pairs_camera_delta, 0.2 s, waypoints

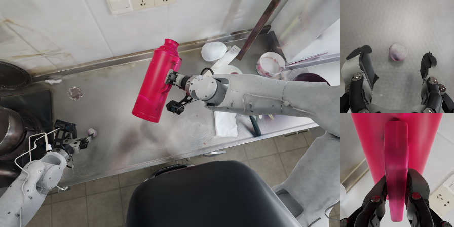R -3 -148 748, -57 -33 76, -73 -23 -64, 18. L -395 93 828, 16 -47 87, 97 22 -6, 68. Camera 919, 0 -27 -96

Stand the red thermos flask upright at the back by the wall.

R: position x=-7 y=-15 z=-9 rotation rx=+9.4 ry=+1.7 rz=-1.0 grip=-18 | L: position x=+0 y=+0 z=+0 rotation rx=+0.0 ry=-0.1 rz=+0.0 grip=+1
